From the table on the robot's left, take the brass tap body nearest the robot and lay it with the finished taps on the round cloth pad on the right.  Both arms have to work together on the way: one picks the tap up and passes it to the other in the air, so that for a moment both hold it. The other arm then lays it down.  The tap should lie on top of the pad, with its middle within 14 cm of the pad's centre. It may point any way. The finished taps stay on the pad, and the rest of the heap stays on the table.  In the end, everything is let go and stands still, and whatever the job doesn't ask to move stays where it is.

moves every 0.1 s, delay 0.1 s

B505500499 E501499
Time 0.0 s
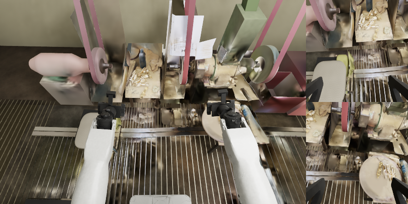C558 R588677363506558581599483505089e584649211 L445679360493560579599513499089e453649209 E500558

R498499501 L498498501 B510500495
R499498501 L498497502 B515500493
R499499501 L499498501 B518500493
B519500492
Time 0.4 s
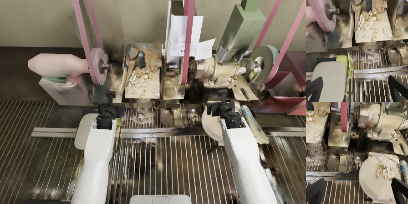C558 R588677363506558581599483505089e584649211 L445679360493560579599513499089e453649208 E500558

B520500492
B520500491
B520500491
B520500491
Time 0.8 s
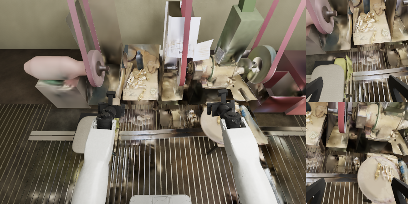C558 R588677363506558581599483505089e584649211 L445679360493560579599513499089e453649208 E500558

B520499492
B520499492
B520499492
B520499491
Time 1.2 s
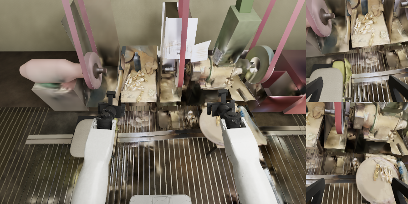C558 R588677363506558581599483505089e584649211 L445679360493560579599513499089e453649208 E500558

B520499491
B520499492
B520499492
B520499492
